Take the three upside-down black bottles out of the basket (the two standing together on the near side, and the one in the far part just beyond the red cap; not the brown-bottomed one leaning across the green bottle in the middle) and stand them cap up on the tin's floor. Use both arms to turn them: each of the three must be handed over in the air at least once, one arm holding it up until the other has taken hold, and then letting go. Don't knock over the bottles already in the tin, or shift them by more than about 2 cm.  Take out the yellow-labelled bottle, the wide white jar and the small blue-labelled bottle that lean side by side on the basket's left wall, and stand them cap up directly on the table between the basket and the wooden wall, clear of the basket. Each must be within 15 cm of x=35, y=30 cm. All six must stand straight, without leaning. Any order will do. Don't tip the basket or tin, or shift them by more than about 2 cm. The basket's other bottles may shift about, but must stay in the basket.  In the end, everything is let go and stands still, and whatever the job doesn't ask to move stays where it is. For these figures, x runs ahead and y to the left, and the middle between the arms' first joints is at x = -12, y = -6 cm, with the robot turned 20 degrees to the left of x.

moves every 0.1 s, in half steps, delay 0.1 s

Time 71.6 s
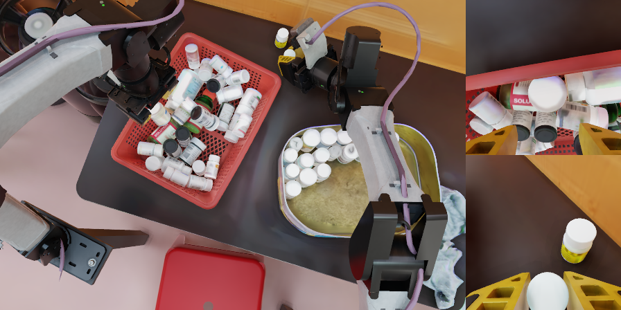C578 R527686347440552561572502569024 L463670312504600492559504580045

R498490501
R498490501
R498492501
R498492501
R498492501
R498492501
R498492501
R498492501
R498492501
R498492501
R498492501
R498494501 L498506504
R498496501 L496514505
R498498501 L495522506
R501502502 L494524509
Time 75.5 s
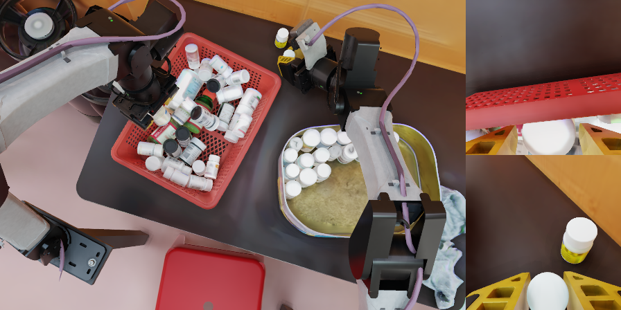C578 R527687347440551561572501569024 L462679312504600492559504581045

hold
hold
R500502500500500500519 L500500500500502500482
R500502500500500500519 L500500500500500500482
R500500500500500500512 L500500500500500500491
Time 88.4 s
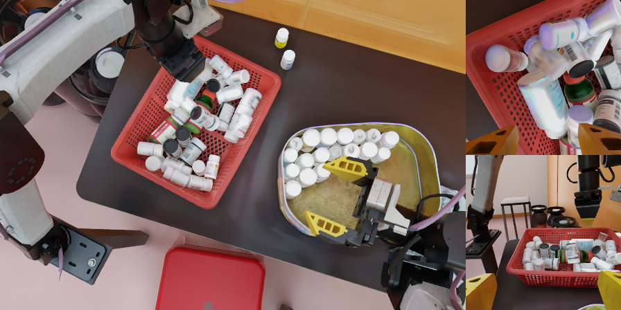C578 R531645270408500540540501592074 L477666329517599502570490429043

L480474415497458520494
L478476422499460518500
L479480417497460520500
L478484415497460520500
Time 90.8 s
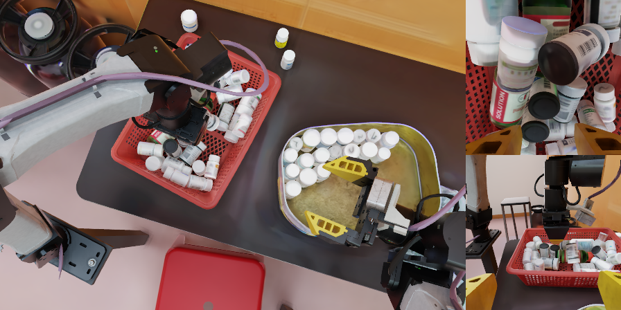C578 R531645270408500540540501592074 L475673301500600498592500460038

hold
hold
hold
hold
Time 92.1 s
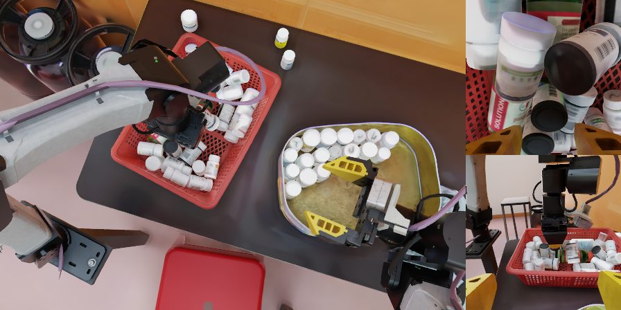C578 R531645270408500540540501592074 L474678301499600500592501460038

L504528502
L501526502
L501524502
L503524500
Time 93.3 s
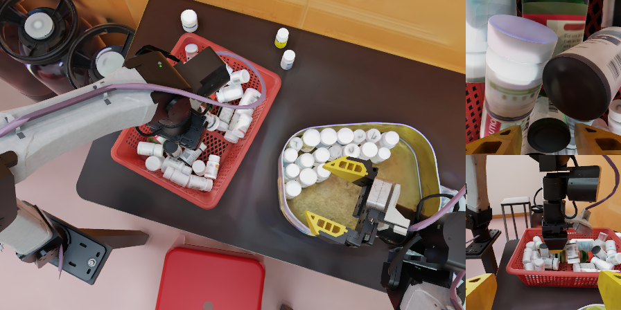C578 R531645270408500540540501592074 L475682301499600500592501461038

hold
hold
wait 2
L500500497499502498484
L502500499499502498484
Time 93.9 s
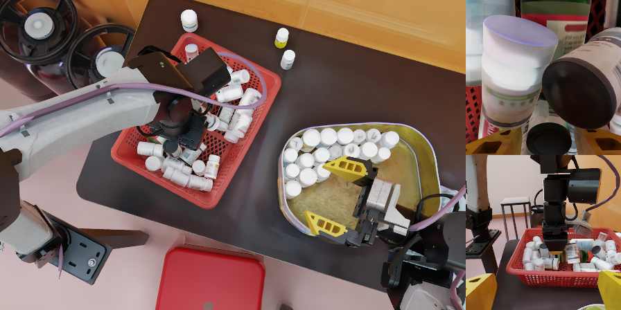C578 R531645270408500540540501592074 L475682301499600500592501461034

L500500497499502498491
L500500497500502500494
L500500497498502501494
L499500498500500500495
R495502504 L500482500499500498505
R492502506 L499464498
R487502509503498500500 L500436497498500497500
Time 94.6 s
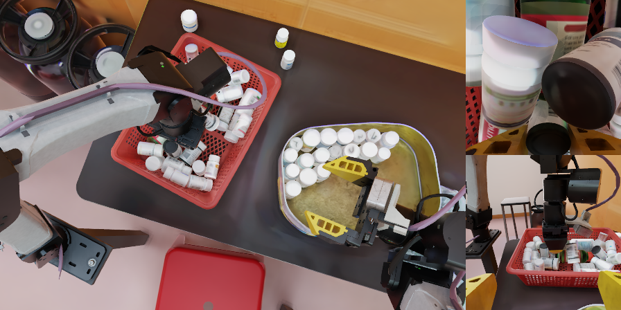C578 R531645270408500540540502592074 L475682301499600499592501460028

R485500513 L503406500500500493500
R484496512 L504414502501500492500
R481494514504498499500 L499426498500500476500
R479492518506498498500 L494438495496500464500
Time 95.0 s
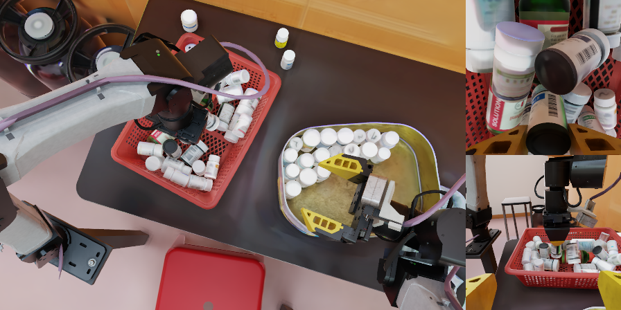C578 R529646271408500539539501592074 L476674301502600498591498460028

R472496523508496497500 L495444496493500453500
R469500525508494497500 L506448498494502445500
R467504526508494497500 L518450497495504442500
R464506529509492499500 L523450498497504438500
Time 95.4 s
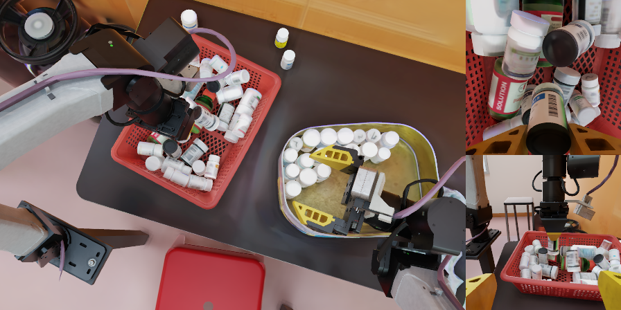C578 R525645274407500536536497593074 L473669301520598493590479463028

R461504531510492497500 L528448497497504435500
R458502533514490495500 L530444498497504435500
R455498533516490495500 L533442498499504434500
R453500534516490495500 L535440497501506433500
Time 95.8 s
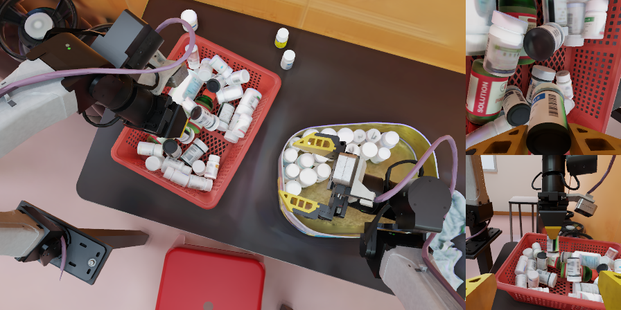C578 R519646279405499530530491595074 L473665300545589489582454466028

R454508531512490496500 L534440495499506431500
R454508531512490496500 L535436494501506430500
R456506527510490497500 L537434493501504430500
R454506526509490496500 L536432491503504429500
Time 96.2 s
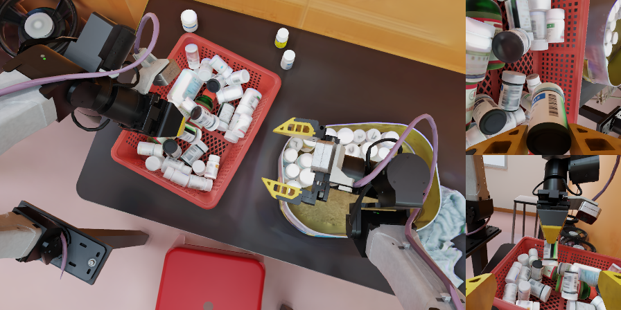C578 R512646284403499523523483596074 L476662298567573486567432470028

R456508522508492497500 L537430493503504429500
R457508519508492497500 L535428494503502429500
R459510515505494496500 L535428494503502429500
R461510514503496498500 L534426495503502429500
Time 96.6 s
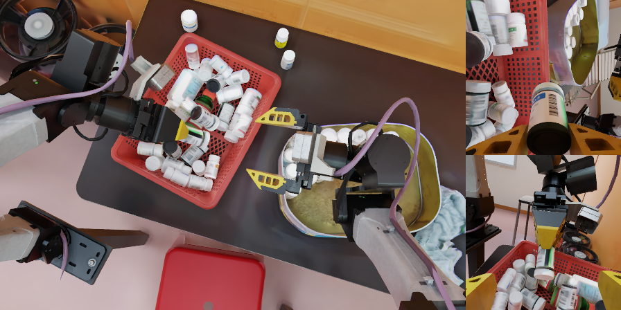C578 R506646287401499517517476596074 L479659295585551485546415475028

R462508513 L534422495504502428500
R464510512 L532416496506504426500
R467510509 L531412495509504434500
R474508509 L532408494515506442500
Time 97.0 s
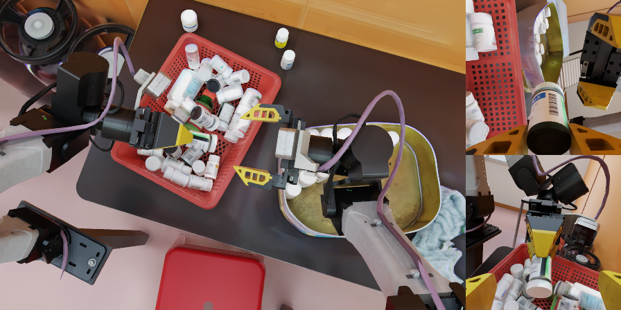C578 R500646289401499515514474596074 L482658293596526486523404482028

R479506508 L529416489513506451500
R483506507 L524424485515506459500
R481508509 L514430492515504469500
R479508508 L508440497516502478500
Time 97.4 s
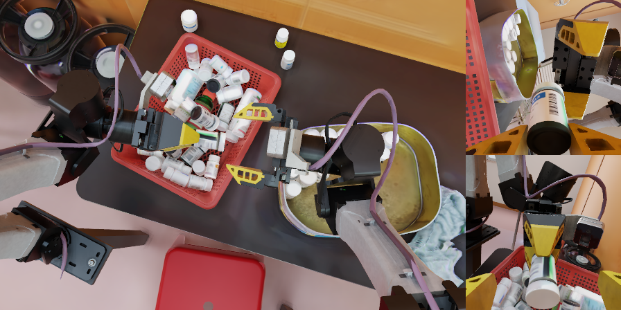C578 R498646289401499515515474595074 L486653292599508486506402483028

R479508508 L502454499514502485500
R479508505 L500468497512502489500
R479506505 L500472497510502490500
R485506506 L500474497509502491500
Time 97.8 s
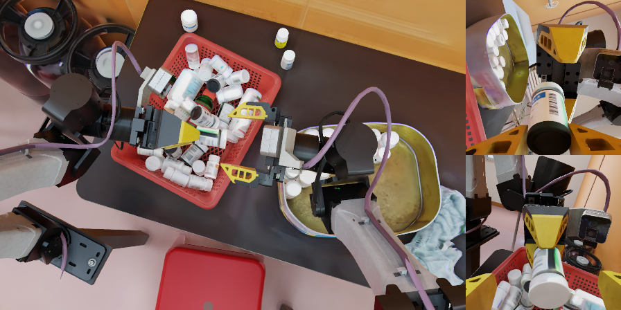C578 R496646289401500515515474595074 L486649292599504486501402480028

R488506507 L500480497508502494500
R491508504 L500486497506502495500
R492508503 L502490499
R492508503 L502492499
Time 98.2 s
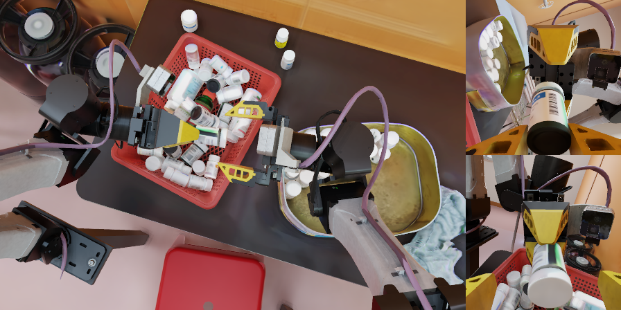C578 R495646290401499515515474595074 L486647292599502485498402478028

R492508503 L502496499
R492508503
R497504502
hold
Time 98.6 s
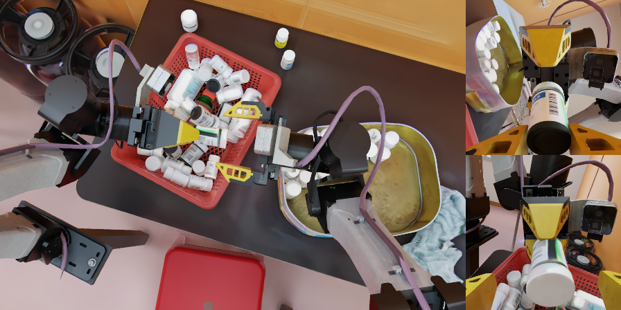C578 R494647290401500516515475596074 L486647291599501485497403477028

hold
hold
R500498500500500500460
R500498500500500500460
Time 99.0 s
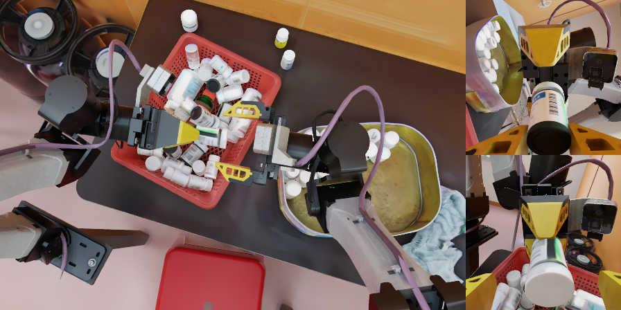C578 R494647290401500516515476596065 L486647291599501485497403477028

R500498500500500500469
R500498500500500500489
R499498498500498500494
R499498498500498500494
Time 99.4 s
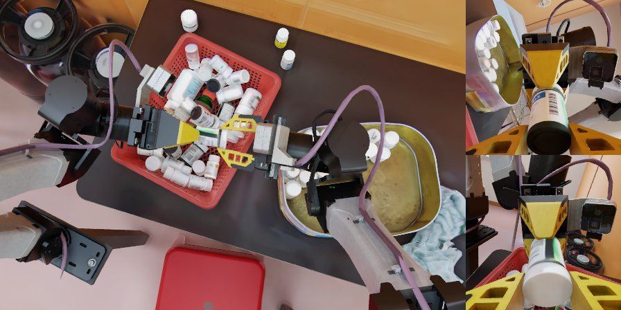C578 R494647290401500516515476596030 L486646291599501484497403477028

R499498498500498500495
R500500497500500500505
hold
L500500503500498500517
L498500501500500500517
L500500500500500500511
hold
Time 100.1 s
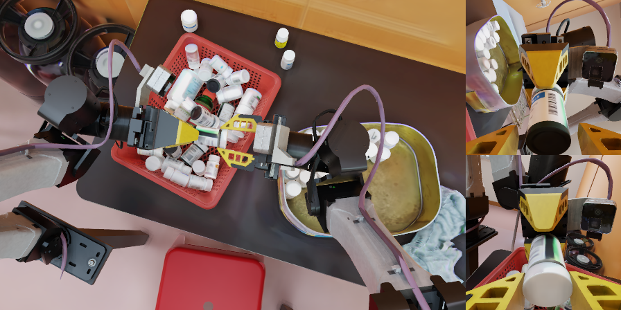C578 R494647290401500516515476596030 L486646291599501484497403477043

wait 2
R516500495 L485500503
R534500492 L472500506
R562500487501500492500 L465504503505504511500
R583498482504500485500 L463510500511510522500
R572490480505500484500 L474514494509514523500
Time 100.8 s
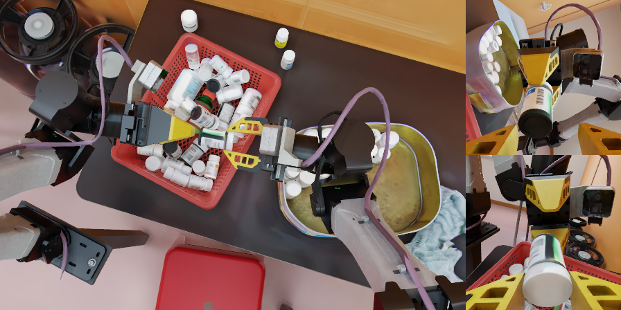C578 R498649290401503517516477596030 L483645293599503486499404473044

R569488472506498474500 L479526491508518529500
R568494468504498465500 L478550486503520538500
R576500462500498456500 L475554483505520544500
R588506451497500448500 L470552480509522546500
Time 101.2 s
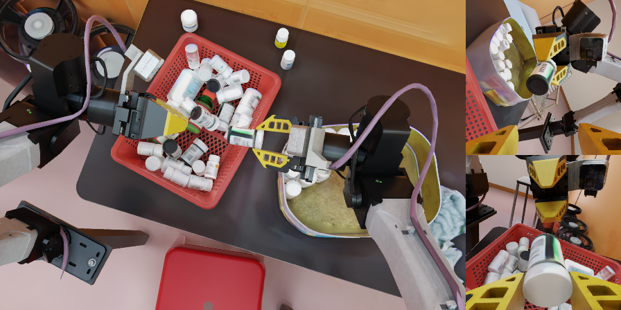C578 R509647290403513519515471595030 L481643295597515481507408461044

R604510446493504443500 L469558478509522550500
R608508438491504437500 L467560475510522552500
R605510433487504438500 L464558472510520552500
R595510430484502440500 L466554470511520549500
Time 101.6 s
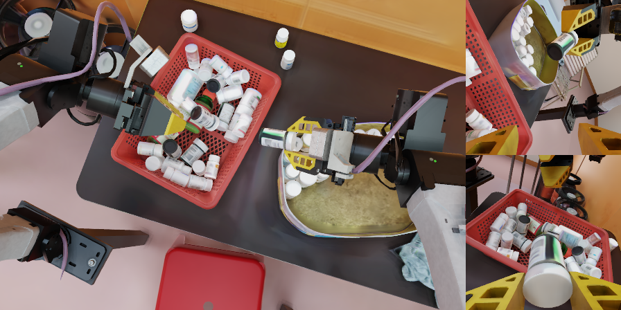C578 R523648289410536525512466593030 L479646296590536477521416450044

R585506433483502446500 L468548476513520548500
R584500442484504447500 L474544482513522548500
R588494448485506449500 L475544486513520548500
R592492453485508449500 L475544489513520548500
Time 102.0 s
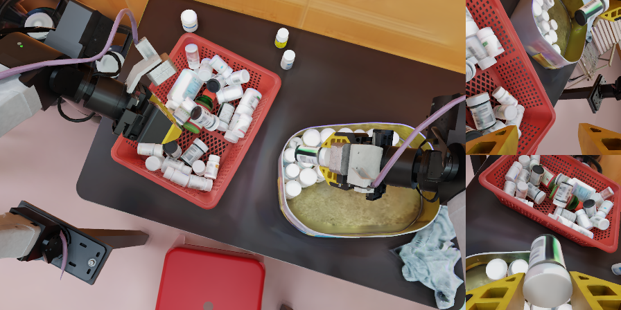C578 R537651283425562525506469595030 L476650295578557475532428438044

R591490456483508450500 L473544487513518548500
R590492454482510451500 L473542490513518548500
R590490454480510453500 L474540492513516548496
R592490453480510453500 L474538494513516548500
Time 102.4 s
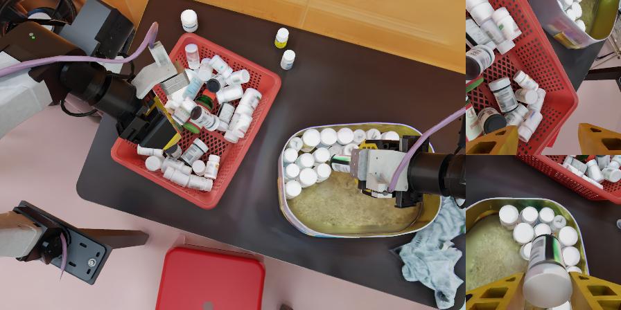C578 R551652280445580524504474596030 L475654295563574476538444427043

R593490454477510452500 L474538494514516547500
R593496454476508453500 L474540494514516547500
R590508454473508453500 L472540496515514548500
R587524454470508455500 L473538497515514548500
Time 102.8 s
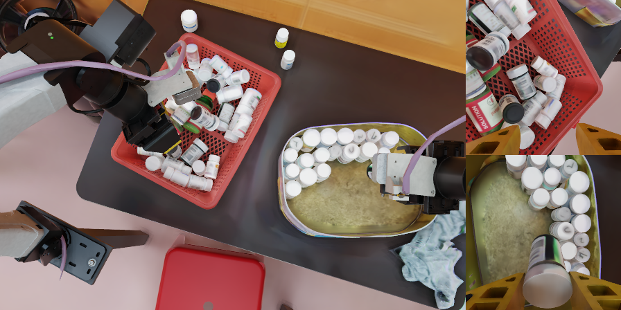C578 R565650277467592521503479598030 L474657295545587481541461417040

R580550457465508456500 L472536498517514550500
R573568461464508457500 L473536500517514550500
R552556470470506470500 L474530499508508539500
R537570476476506478500 L473528500507506537500
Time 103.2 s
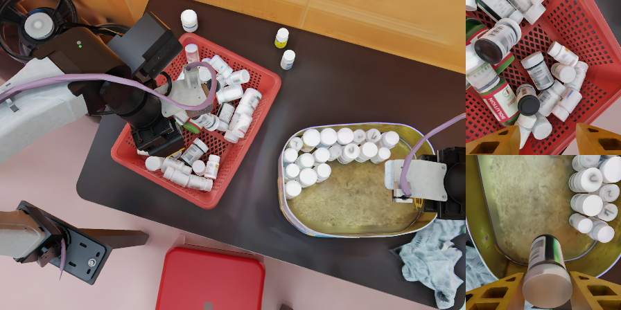C578 R576656273489599510503490599030 L473661295527596489538479410040

R525576484483506483500 L472526498509506536500
R519578486485506486500 L476524498509508536500
R512570493490506490500 L478530494508508534500
R506560498495504494500 L478534496505504531500
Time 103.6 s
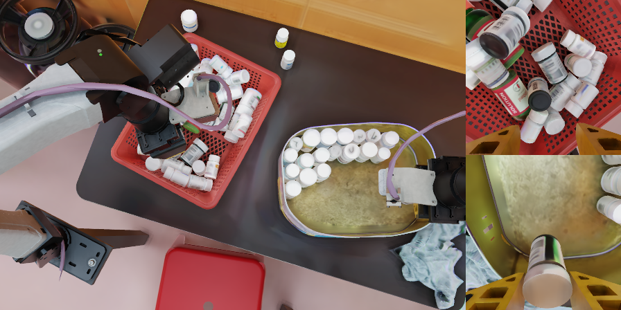C578 R580665270498600502504498600030 L472663296516599495536490407040

R502554499 L478534496504502529500
R500546497 L478534496503502528500
R499532498 L478530494499500523500
R498528497 L478534494496498518500
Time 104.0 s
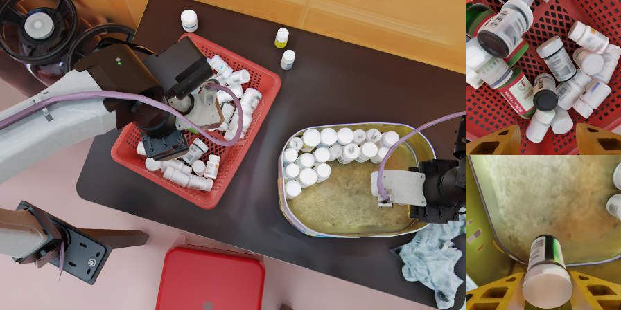C578 R581673270501600502505498600030 L472665296506600501532499405040

R498528494494502502500 L480536493493496515500
R496532491492502503500 L480540490493496515500
R496534488492502503500 L480542490492496513500
R495532486492502503500 L480542490492496513500
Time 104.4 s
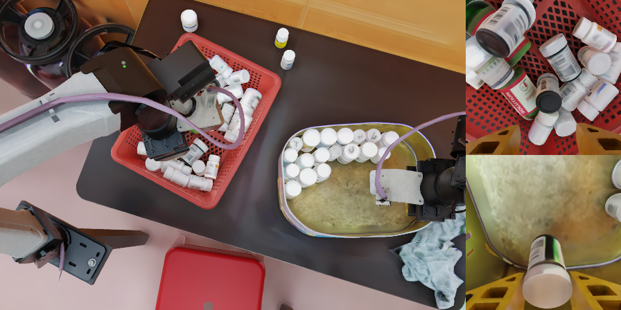C578 R581675271502600503505497600030 L471667296504600502532500405040

R496530488492502503500 L482540489492496513500
R495522489492502503500 L483534490492496513500
R495518489492502503500 L483530490492496513500
R495516486492502503500 L482526489492496513500
